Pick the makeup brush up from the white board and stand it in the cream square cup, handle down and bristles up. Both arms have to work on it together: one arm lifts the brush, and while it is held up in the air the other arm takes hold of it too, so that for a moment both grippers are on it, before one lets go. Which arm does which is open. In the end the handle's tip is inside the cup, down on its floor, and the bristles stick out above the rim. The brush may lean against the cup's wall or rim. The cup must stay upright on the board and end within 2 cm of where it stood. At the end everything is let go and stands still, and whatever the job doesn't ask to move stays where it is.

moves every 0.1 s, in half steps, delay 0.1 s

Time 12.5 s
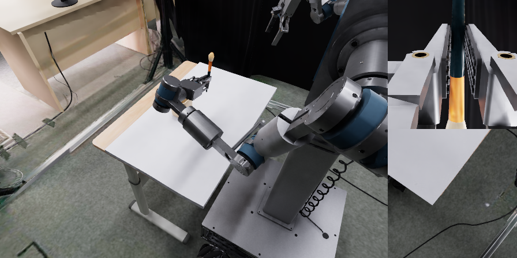C547 R588642522479597509491489599093e643617537 L514657474543528586410503544011e535637348

L459466509506484474490e504500502
L484486503503494492490e502500500
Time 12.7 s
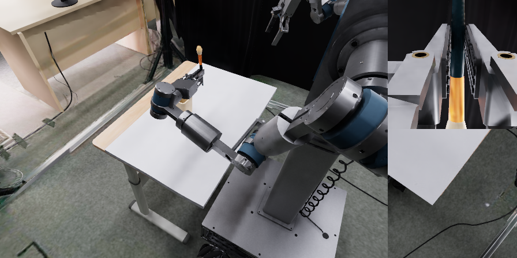C547 R588642522479597509491489599093e643617537 L507651476538518591408517535011e535637348

hold
hold
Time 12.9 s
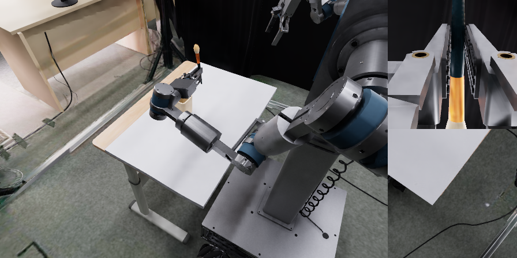C547 R588642522479597509491489599093e643617537 L506651476537518591408517534011e535637348

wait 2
R475500488496498504500e490504493
R409494458485490517500e461516477
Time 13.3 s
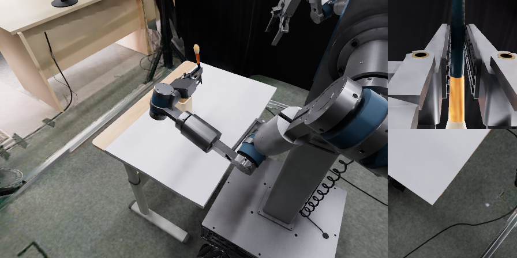C547 R587642522478597508491489599093e642617537 L506651476537518591408517534011e535637348

R333482423474480530500e429526455
R283472395467478538500e404530435
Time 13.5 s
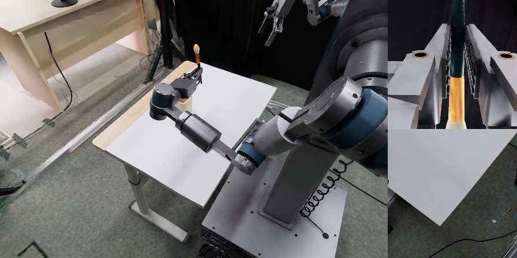C547 R568641514467594496484498599093e635620532 L506651476537518591408517534011e535637348

R262462380465478540500e395528417
R270460376469478538500e396522407
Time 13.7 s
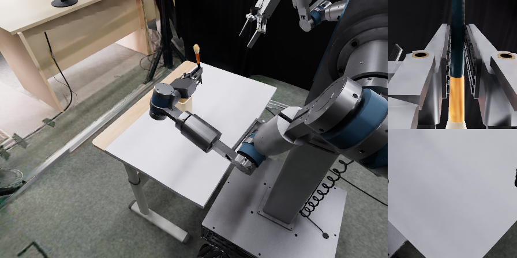C547 R542637501454587481475508596093e624623523 L506651476537518591408517534011e535637348

R301464382476484532500e412516408
R350474402482488525500e435508421
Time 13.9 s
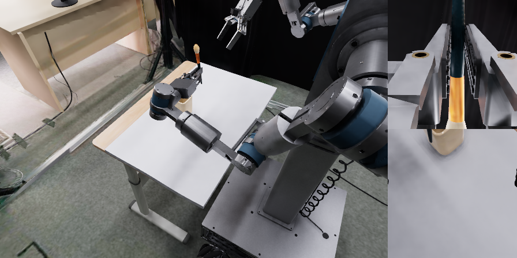C547 R520633489445578470467513594093e615625514 L506651476537518591408517534011e535637348

R412486440491492513500e463504451
R470496476e485500481
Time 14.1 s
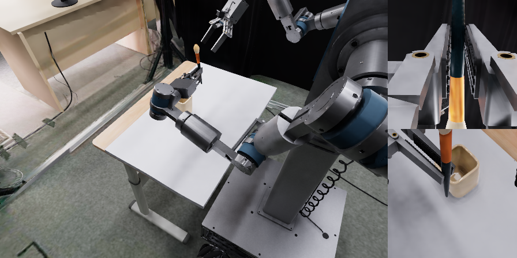C547 R509632481442573465463515592093e610626508 L506651476537518591408517534011e535637348

R494498496
hold
